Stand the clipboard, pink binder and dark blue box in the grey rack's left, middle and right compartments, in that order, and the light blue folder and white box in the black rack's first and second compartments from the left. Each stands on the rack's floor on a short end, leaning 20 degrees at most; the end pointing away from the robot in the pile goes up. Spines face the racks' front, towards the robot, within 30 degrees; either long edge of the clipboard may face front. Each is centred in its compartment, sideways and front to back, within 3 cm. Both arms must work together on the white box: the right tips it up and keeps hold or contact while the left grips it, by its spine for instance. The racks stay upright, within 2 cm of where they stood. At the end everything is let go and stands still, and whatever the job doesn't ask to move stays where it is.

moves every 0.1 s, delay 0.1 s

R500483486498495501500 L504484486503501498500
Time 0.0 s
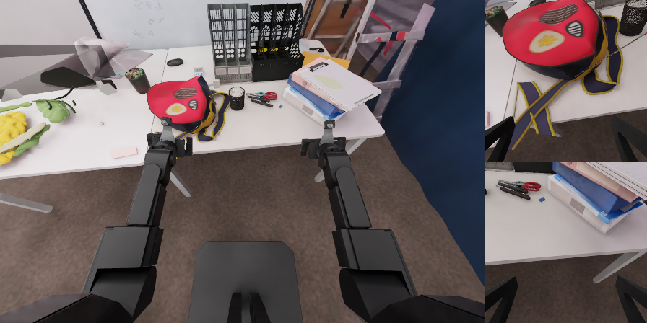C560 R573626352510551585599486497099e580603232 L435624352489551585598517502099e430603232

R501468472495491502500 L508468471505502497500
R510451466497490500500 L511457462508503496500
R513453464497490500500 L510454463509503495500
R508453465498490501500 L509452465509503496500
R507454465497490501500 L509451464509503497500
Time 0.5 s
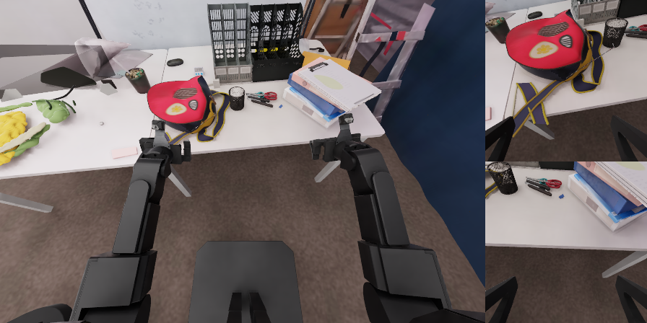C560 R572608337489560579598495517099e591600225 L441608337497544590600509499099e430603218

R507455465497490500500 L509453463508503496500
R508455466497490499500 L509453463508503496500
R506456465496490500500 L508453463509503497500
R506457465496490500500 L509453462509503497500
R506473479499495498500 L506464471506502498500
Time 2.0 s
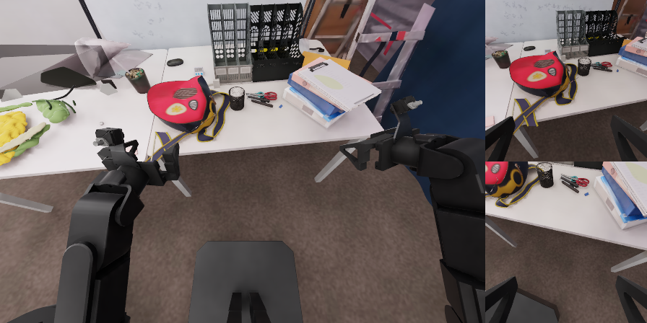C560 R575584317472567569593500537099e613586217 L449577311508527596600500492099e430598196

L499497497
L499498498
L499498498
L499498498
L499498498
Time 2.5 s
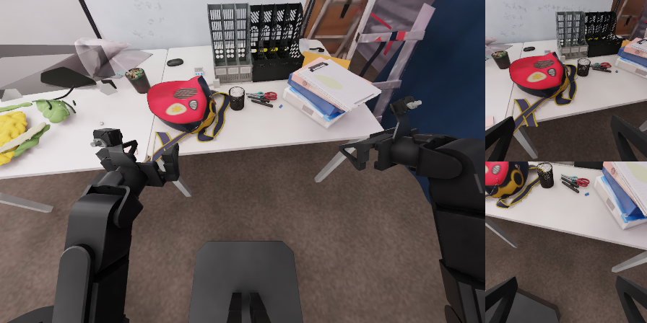C560 R575584318472566569593501537099e613586217 L449577310508527596600500492099e430598195

L499498498
hold
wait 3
B505498500
B509495500
B514493500
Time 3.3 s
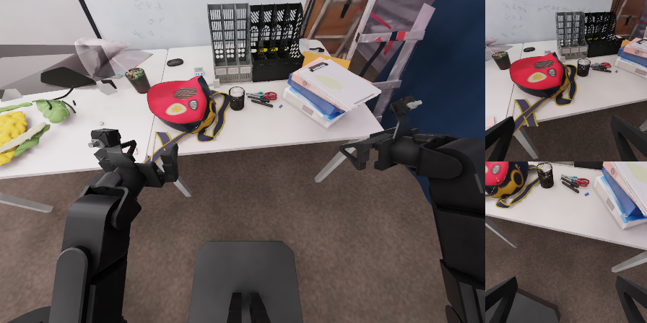C560 R575584318472566569593500537099e614586218 L449577310508527596600500491099e430597196

B517491500
B518491500
B518490500
B518490500
B518490500
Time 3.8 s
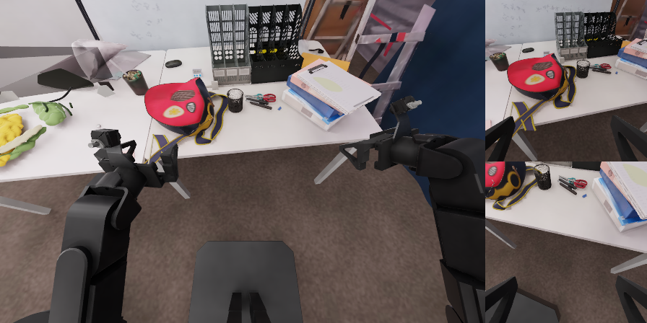C560 R576587317473566570593500536099e614588216 L450579311509527596600500490099e430600196

B518490500
B519491500
B519491500
B519491500
B518490500
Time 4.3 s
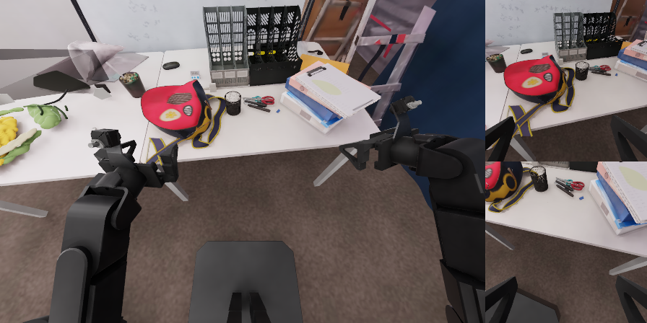C559 R576583313471566569592500538099e615585213 L450576305507527596600500492099e432596189

B518490500
B518490500
B518490500
B518491500
B518491500
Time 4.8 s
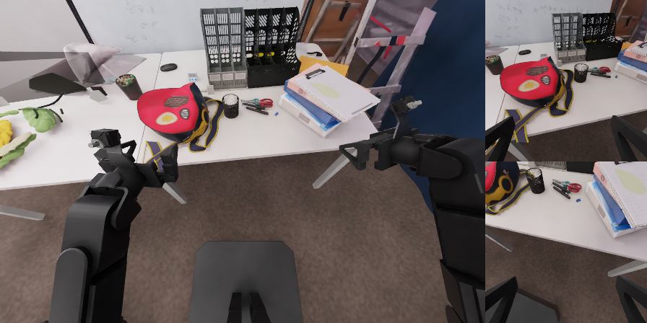C560 R575587316472566569593500538099e614588216 L449579308508527596600500492099e431600193

B518491500
B519490500
B519490500
B519490500
B519490500
